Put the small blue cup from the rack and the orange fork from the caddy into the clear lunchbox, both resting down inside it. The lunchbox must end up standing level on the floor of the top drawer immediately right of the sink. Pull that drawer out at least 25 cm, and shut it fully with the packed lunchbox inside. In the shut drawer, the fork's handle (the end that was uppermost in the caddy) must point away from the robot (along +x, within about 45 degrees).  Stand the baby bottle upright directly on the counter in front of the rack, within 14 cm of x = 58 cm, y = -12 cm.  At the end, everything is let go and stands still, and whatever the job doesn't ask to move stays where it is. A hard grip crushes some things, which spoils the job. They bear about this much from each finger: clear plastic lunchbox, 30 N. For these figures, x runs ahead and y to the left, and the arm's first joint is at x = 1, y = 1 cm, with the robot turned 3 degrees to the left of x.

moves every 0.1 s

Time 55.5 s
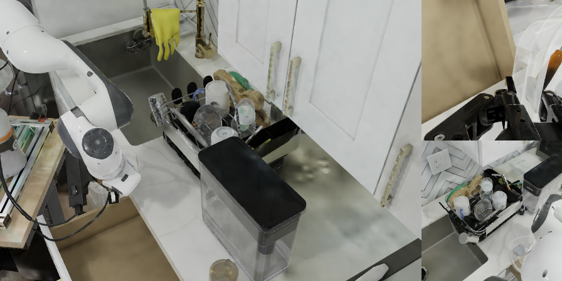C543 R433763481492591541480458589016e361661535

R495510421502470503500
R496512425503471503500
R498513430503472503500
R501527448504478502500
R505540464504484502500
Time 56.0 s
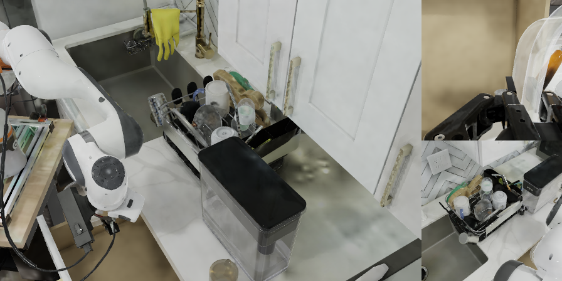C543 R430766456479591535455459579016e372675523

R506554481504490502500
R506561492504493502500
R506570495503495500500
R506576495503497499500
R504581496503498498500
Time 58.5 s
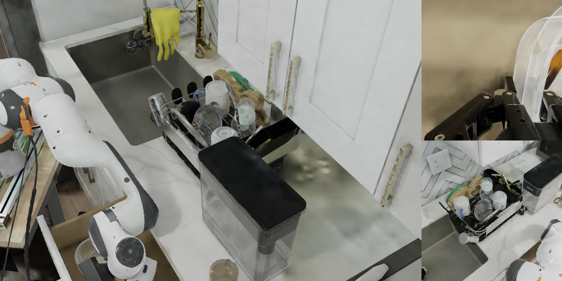C543 R432825452476590537450456575016e384705510

R499497503
R498498503
R497498502
R498498502
R498498501
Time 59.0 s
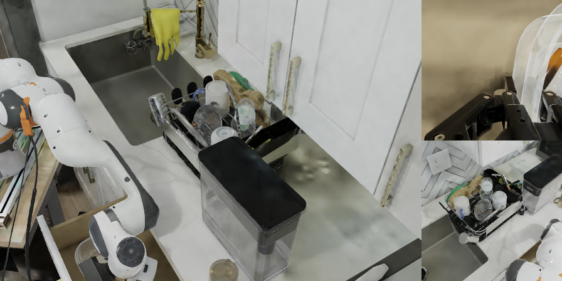C543 R432825453475589537450455574016e384705510

R498499501
R498499501
R498499501
R498499501
R498499501
R498499501
R498499501
R498499501
R499499500
R499498500
R499498500
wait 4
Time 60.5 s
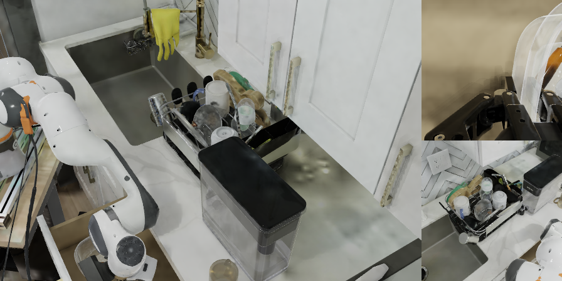C543 R431824453475589537450455574016e384705510

hold
hold
R500501499500500500516
R500501499500500500516
R501501499500500500512
hold
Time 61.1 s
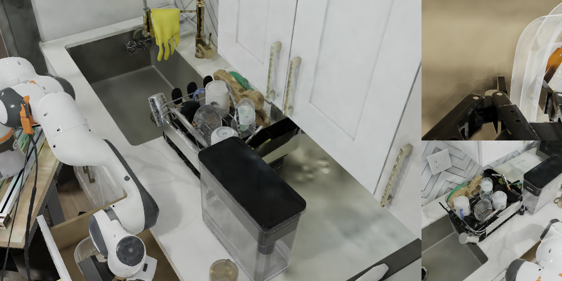C543 R431824453475589537450455574032e384705510

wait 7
R503492495
R505483491
R508471487
R509462483
R505456482498501499500
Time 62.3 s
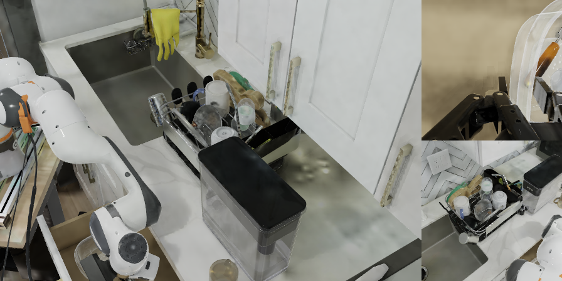C543 R434817450476590536449456574031e383703510

R500453481495502497500
R487446482488504493500
R485456489489504494500
R475450493484505491500
R465444494479506488500
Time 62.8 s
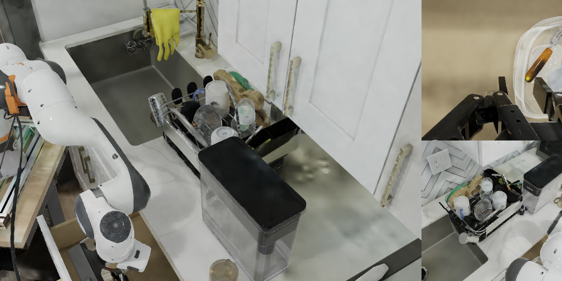C543 R433801439485596523450473582031e378690514

R456436492475507485500
R441443490479505487500
R429454489485503489500
R422475483492499493500
R421490476496497496500
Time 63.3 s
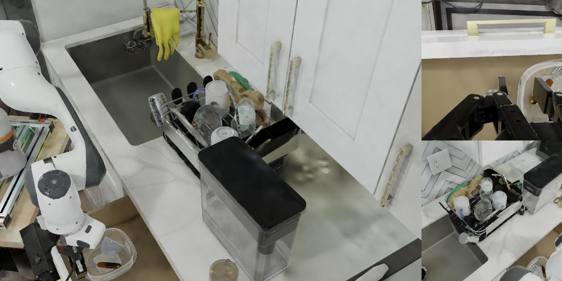C543 R412783428498600501453498588031e363668524

R434510475499496497500
R447524475499495497500
R471536485499496497500
R492545493500497496500
R505542498500498497500
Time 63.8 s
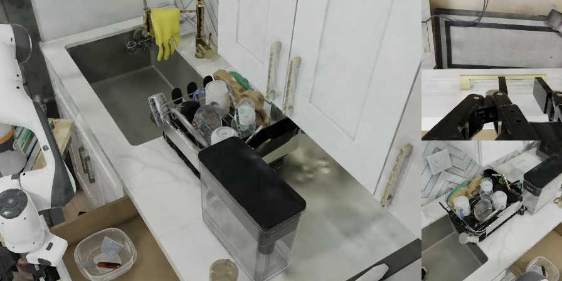C543 R394791422499600502450498587031e359668519

R509535499499498497500
R508521498499499497500
R506510497499499496500
R505503496499499496500
R504500495499500496500
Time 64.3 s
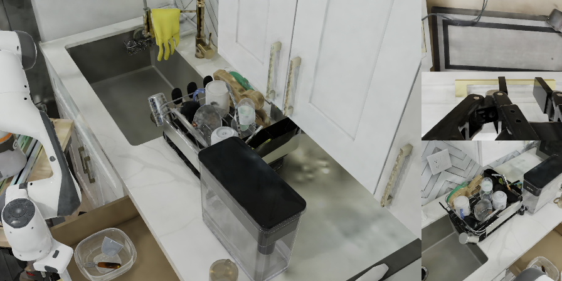C543 R395798422498600502449498586031e362671517

R504500496499500496500
R505500496499500496500
R504500497
R502500499
hold
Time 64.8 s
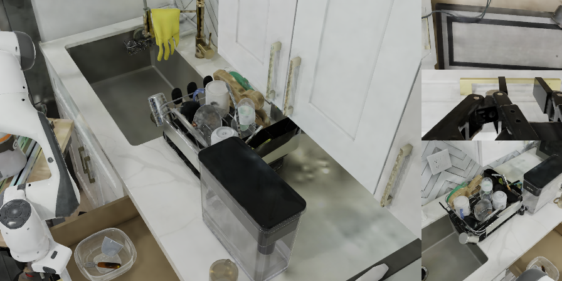C543 R396799421501600501449500586031e361671516

hold
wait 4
R507499505
R514499509501500499500
R523499514502500497500
R528499517503500496500
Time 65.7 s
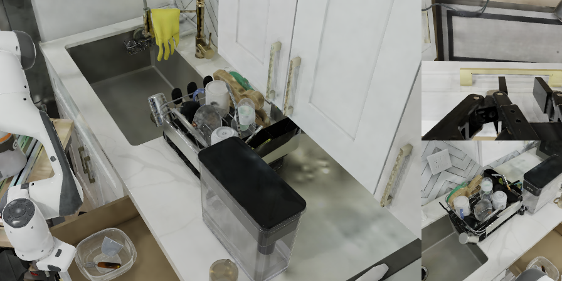C543 R399799423503600502448500586031e361671517

R537499523505501493500
R545499528506501490500
R556499534508500487500
R566499541510500485500
R571499544511500484500
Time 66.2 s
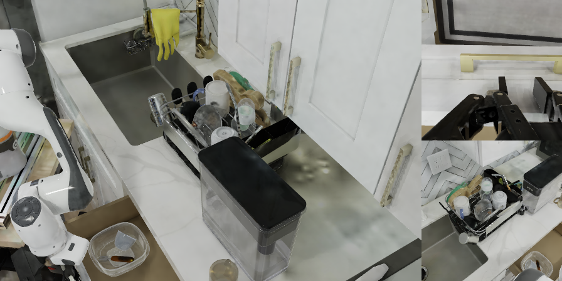C543 R414800431517598508449502586031e362671517

R572499545512500484500
R570499544512499484500
R567499542512499484500
R565500539512499484500
R563502537512499485500
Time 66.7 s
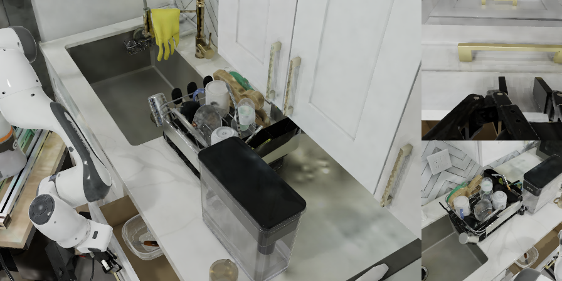C543 R436799445535592518450502586031e363671517

R558504534511499486500
R555505531511498487500
R544505525509498490500
R535505520508498493500
R527504515506498496500
